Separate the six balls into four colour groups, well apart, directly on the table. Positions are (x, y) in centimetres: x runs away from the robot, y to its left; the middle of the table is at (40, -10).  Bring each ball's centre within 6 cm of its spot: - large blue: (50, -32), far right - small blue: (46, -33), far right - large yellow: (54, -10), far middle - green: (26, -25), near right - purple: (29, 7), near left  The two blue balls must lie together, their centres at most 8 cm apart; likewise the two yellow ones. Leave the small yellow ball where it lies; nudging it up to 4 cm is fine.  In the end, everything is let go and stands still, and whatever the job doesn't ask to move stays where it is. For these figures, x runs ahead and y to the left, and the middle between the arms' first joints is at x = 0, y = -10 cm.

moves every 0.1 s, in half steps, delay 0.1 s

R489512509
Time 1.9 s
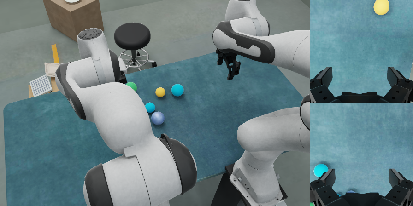C551 R571720460499600497530498405085e610634351 L454721419503600501533500406085e492636306

R475524519
R447552542
R429568558501500498500
R417580569
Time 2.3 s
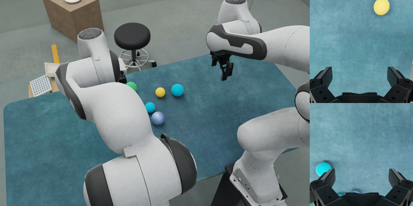C551 R562730467499600498530498405085e605631363 L454721419503600501533500406085e492636306

R415580568
R418582567502498501500
R419584566
R423590564
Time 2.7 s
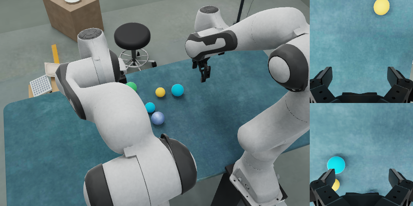C551 R545748480499600499531499405085e593628390 L454721419503600501533500406085e492636306

R424592565
R434594557501500498500
R443596548
R466572528504500498500
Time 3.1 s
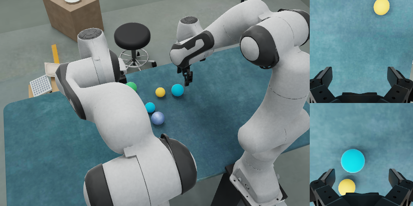C551 R532766491499600499531499405085e583633410 L454721419503600501533500406085e492636306

R484550516
R498518503
R499504502
hold
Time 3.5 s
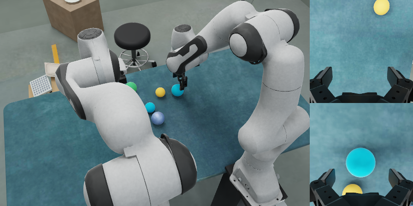C551 R529775493500600500531500405085e579638419 L454721419503600501533500406085e492636306

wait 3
R501518503
R501534503
R499562504
R498576503
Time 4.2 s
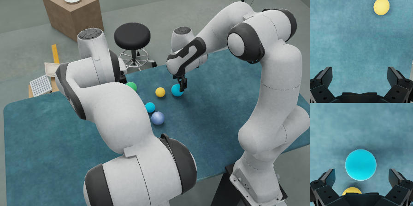C551 R529781494500600500531500405085e577641422 L454721419503600501533500406085e492636306

R498560503
R498532503
R499504504500500500460
R499500502500500500460
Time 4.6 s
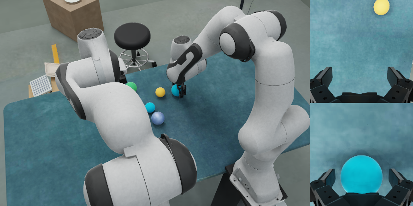C551 R529790494500600500531500405083e574645428 L454721419503600501533500406085e492636306

R500502500500500500460
R500502500500500500460
R500488500500500500460
R500476500500500500460
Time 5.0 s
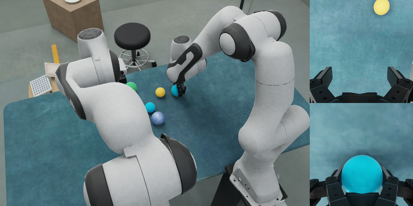C551 R529790494500600500531500405054e575645427 L454721419503600501533500406085e492636306

R504448501500500500460
R510432500500500500460
R513442499499498502460
R513464499
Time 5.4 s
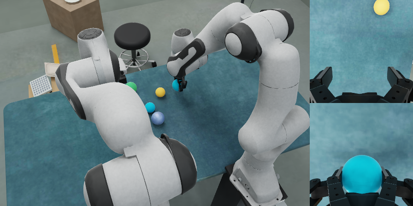C551 R530777495501600501532501405052e577640422 L454721419503600501533500406085e492636306

R506492499
hold
hold
hold
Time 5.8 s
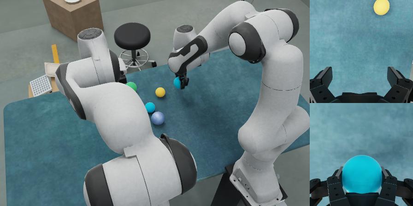C551 R531776495500600500532500405052e579639420 L454721419503600501533500406085e492636306

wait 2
R513492502
R525486505
R561490513
R585498517
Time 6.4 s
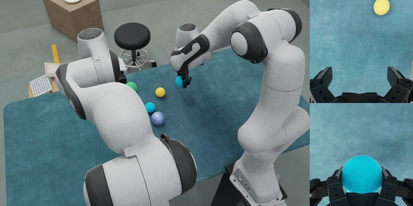C551 R535775496500600500532500405052e581638419 L454721419503600501533500406085e492636306

R581534516
R554560513
R518570505
R505558506
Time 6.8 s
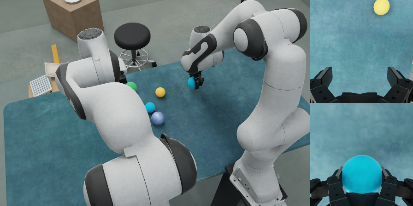C551 R550782498500600500532500405052e584639422 L454721419503600501533500406085e492636306

R500530507
R499520504
R499510504501500498533
R499506502501500498533
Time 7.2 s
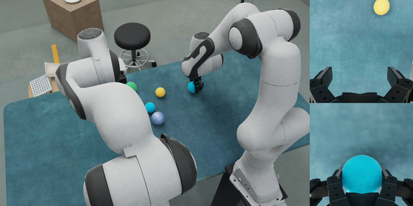C551 R550789499500600500532500405052e582642427 L454721419503600501533500406085e492636306

R498502503501500498533
R501502503500502500525
R502502504500502500517
R501502503500500500509
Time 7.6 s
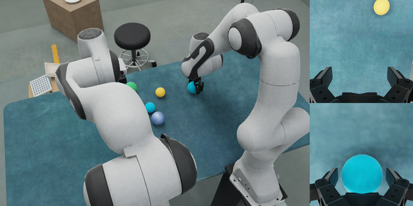C551 R550789499500600500531500405080e582643428 L454721419503600501533500406085e492636306

hold
hold
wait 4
R500482500
R498462499
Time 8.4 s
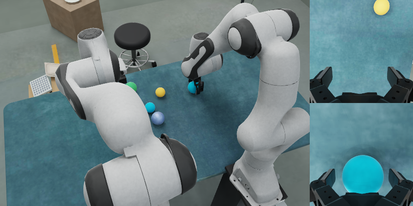C551 R550789499500600500532500405085e582642427 L454721419503600501533500406085e492636306

R465432498
R431418494
R389438492
R379464493
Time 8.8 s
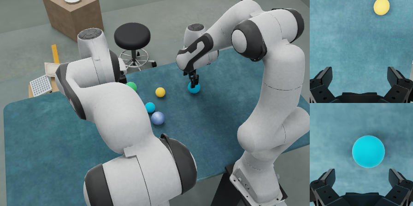C551 R536774499500600501532501405085e580639421 L454721419503600501533500406085e492636306

R373488498
R374494501
R372496503
R372498500
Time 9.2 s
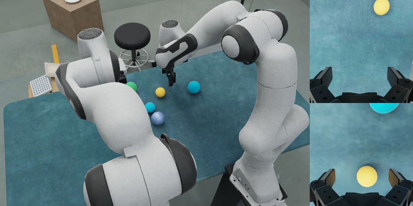C551 R512772498500600500532501405085e572643423 L454721419503600501533500406085e492636306

R371502501
R372504503
R380510503
R385512502
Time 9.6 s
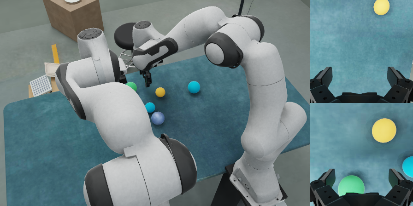C551 R484773498500600500532500405085e561652428 L454721419503600501533500406085e492636306

R421516502
R453518505
R489510505
hold
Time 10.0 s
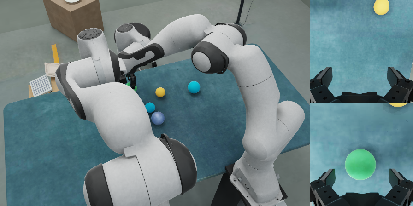C551 R469778498500600500531500405085e552662431 L454721419503600501533500406085e492636306

R501494498
R501496498
hold
hold
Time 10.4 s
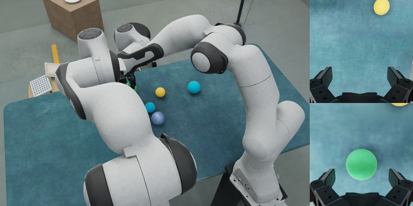C551 R469777498500600500532500405085e552662431 L454721419503600501533500406085e492636306

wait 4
R499514502
R499528502
R498552503
R498566503
R497548505
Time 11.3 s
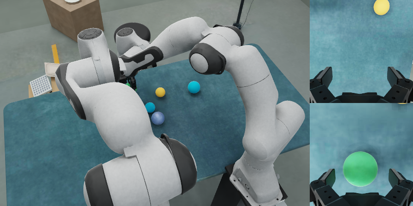C551 R470786497500600500532500405085e550665432 L454721419503600501533500406085e492636306

R495526504
R495504504500500500460
R499504502500500500460
R499504502500500500460
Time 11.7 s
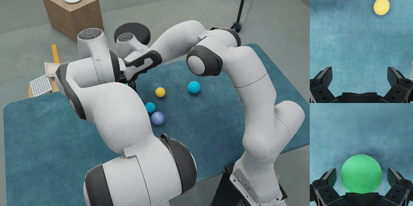C551 R469789498500600500532500405072e549668434 L454721419503600501533500406085e492636306

R499502502500500500460
R499488502500500500460
R499476502500500500460
R504450498500500500460
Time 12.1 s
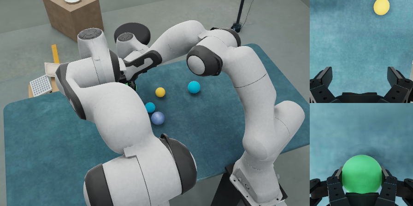C551 R469787498500600500532500405053e550666433 L454721419503600501533500406085e492636306

R508434491500500500460
R511444488498500499460
R511466488
R506492495
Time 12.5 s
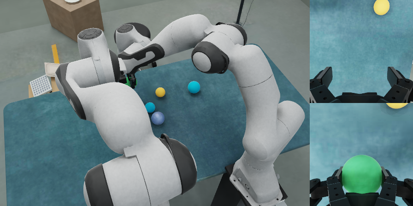C551 R470776497501600500531500405053e552661430 L454721419503600501533500406085e492636306

hold
hold
hold
hold
hold
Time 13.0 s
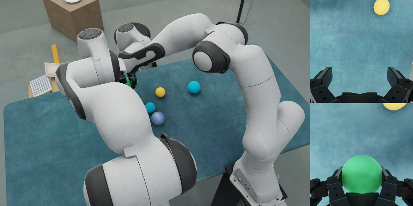C551 R471776496501600500531500405053e553659429 L454721419503600501533500406085e492636306

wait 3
R511492491
R525484481
R562480455
R587484436
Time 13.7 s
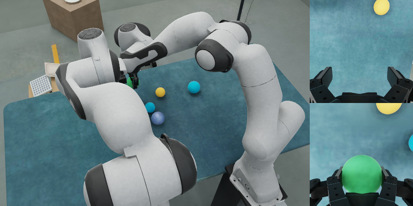C551 R477773492501600499531499405053e558653426 L454721419503600501533500406085e492636306

R607492421
R606494420
R606496420
R606496422
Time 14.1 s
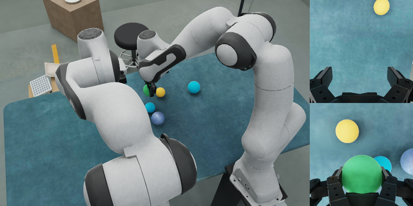C551 R499772475501600499531499405053e570640414 L454721419503600501533500406085e492636306

R606498422
R606500422
R605504421
R605504421
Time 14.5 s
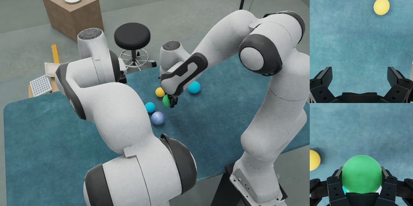C551 R520772461501600499531499405053e581632402 L454721419503600501533500406085e492636306

R603512423
R602516425
R596534430495500497490
R591548434490500490490
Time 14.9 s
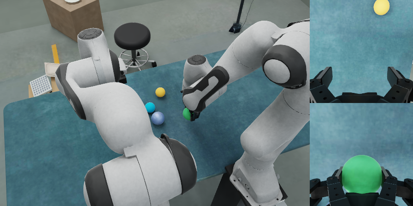C551 R545776442502600498531498405053e590628389 L454721419503600501533500406085e492636306

R555556462490500490490
R523556487492500494490
R501544503
R497528505
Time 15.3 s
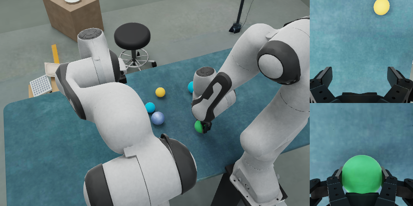C551 R553788436507599491531489405053e588628393 L454721419503600501533500406085e492636306

R497510505503500499532
R499504502501500498532
R499502502500500500532
R498502503500500500525
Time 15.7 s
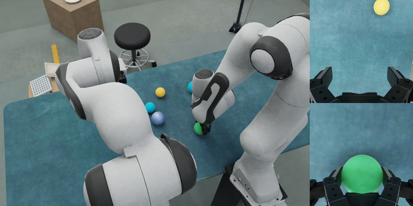C551 R553789436507599492531490405068e585629397 L454721419503600501533500406085e492636306

R498502503500500500516
R498502503500500500509
hold
hold
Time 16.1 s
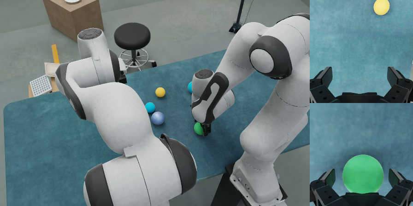C551 R553789436507599492531490405085e586629397 L454721419503600501533500406085e492636306

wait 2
R500478500
R500458500
R482424509507504505500
R464410514512508511500
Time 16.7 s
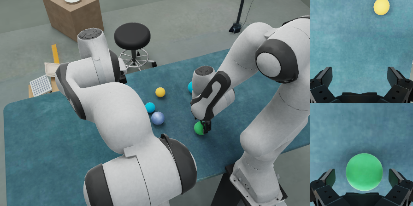C551 R551781438506600494530493405085e589628391 L454721419503600501533500406085e492636306

R423436532512532508491
R394468549507552505491
R368498565502556501494
R375504570500558500500
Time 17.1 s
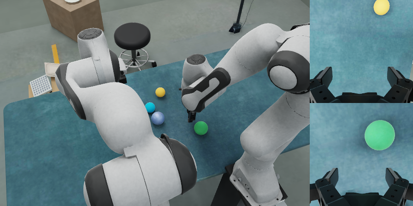C551 R534772446500600500503500400075e590628386 L454721419503600501533500406085e492636306

R381502564501558498500
R379500560499558497500
R382508560498554499500
R387512559498548499500
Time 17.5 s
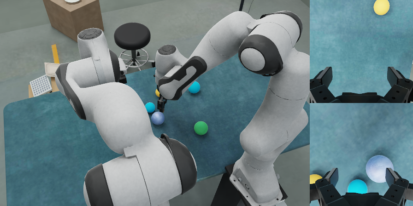C551 R504773461500600500455499411075e576634406 L454721419503600501533500406085e492636306

R424520540501528498500
R454520522501510498500
R487510505
R496500502
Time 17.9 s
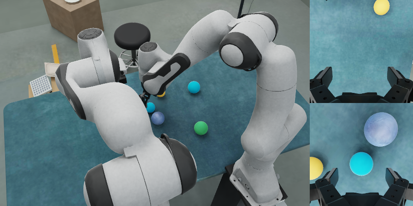C551 R493777467500600500444500417075e568640415 L454721419503600501533500406085e492636306

R500496500
R499496497
R499496497
hold
hold
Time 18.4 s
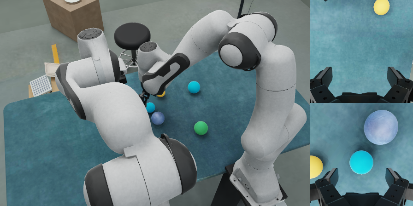C551 R493777467500600500444500417075e568641416 L454721419503600501533500406085e492636306

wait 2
R502516501
R502532501
R498562503
R496576502
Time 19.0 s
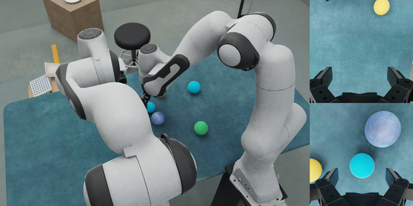C551 R494783467500600500444500417075e566643418 L454721419503600501533500406085e492636306

R495558504
R495530504
R495506504501500498460
R497504501500500500460
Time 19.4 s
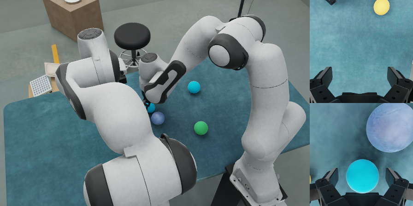C551 R493791467500600500444500417072e562647422 L454721419503600501533500406085e492636306

R497504501500500500460
R499502502500500500460
R497490501500500500460
R497476501500500500460
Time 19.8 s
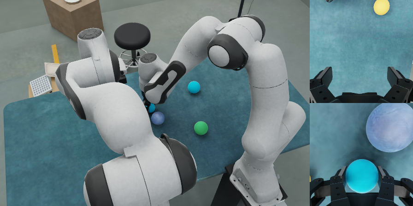C551 R493791468500600500444501417041e563646421 L454721419503600501533500406085e492636306

R503450502498500499460
R511432502497498501460
R514442505499498502460
R512464503
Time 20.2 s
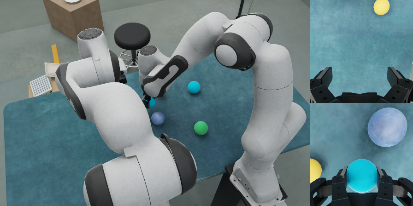C551 R495778469500600501444501417041e566642418 L454721419503600501533500406085e492636306

R504492498
hold
hold
hold
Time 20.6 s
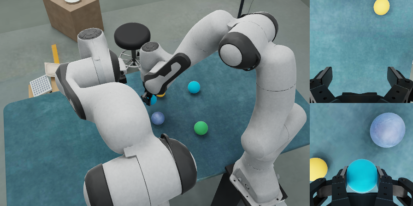C551 R495777469500600500444500417041e568641416 L454721419503600501533500406085e492636306

R513490502
R527482506
R571478517500504500490
R601484523500506500490
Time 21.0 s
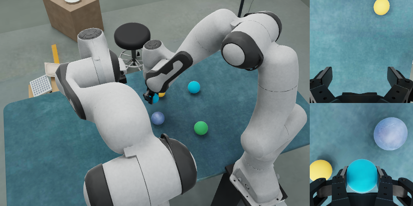C551 R501774471500600500443500418041e572638414 L454721419503600501533500406085e492636306

R623492528500508500490
R622494530500508500490
R621498529500506500490
R622498530502508501490
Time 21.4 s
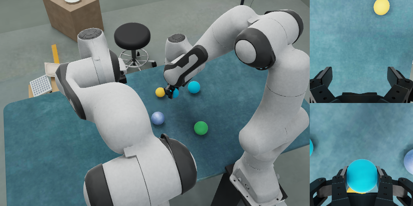C551 R528773477501600499438500421041e581634410 L454721419503600501533500406085e492636306

R622506530502508501490
R621510529502506501490
R598538526499504502490
R579562520499504502490
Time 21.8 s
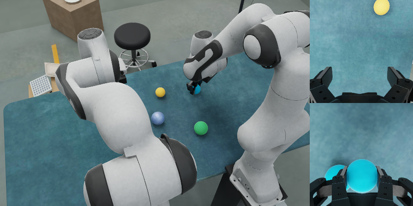C551 R554776483501600499434500425041e586633411 L454721419503600501533500406085e492636306

R534574511
R505568506
R492540502
R498524503
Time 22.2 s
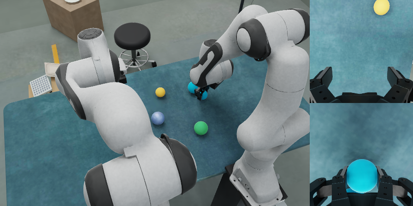C551 R558790484500600499434499425041e585637419 L454721419503600501533500406085e492636306

R502508504503500499535
R501504503503500499535
R499504502501500498535
R500504500500500500527
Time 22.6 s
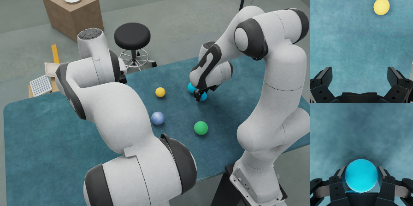C551 R558791484500600500434500425057e584638421 L454721419503600501533500406085e492636306

R501502503500500500519
R501502503500500500511
hold
hold
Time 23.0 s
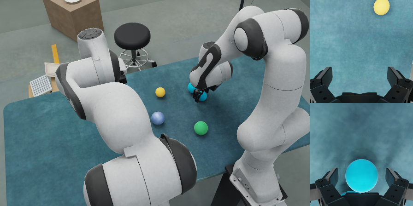C551 R558791485500600500433500425075e584638421 L454721419503600501533500406085e492636306

hold
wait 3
R500484500 L513512509
R500468500 L528524519
R501428498 L559552541
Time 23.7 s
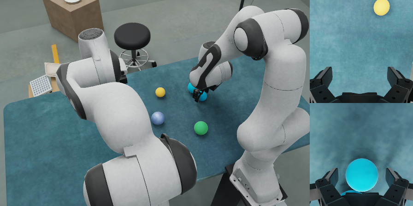C551 R558788485500600500434500425075e586636418 L457723420503600501533500406085e491634309

R501404496 L578570556
R500392493 L591584565
R500398493 L590584566499500502500
R501430496 L590584564
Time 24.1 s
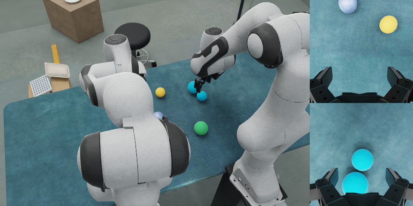C551 R558767485500600500434501425075e590631404 L474739432502600500533500405085e488630323

R499456497 L590586564
R499488497 L585590563
R499496497 L582594561
L574596555501500503500
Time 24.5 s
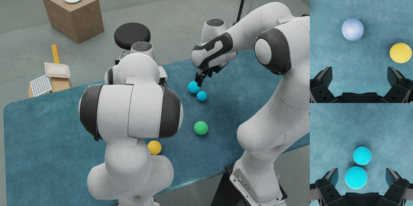C551 R558762485501600500434500425075e592629398 L493758444502600500533499405085e485628348

L564598548
L537576530
L515554517
L498518506
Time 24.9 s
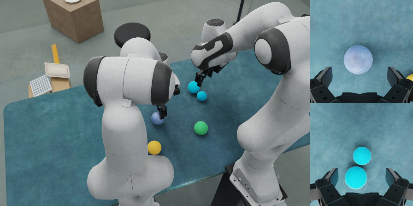C551 R558762485500600500434500425075e592629398 L502774451501600500532499405085e483632368

hold
hold
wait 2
L500516500
L500532500
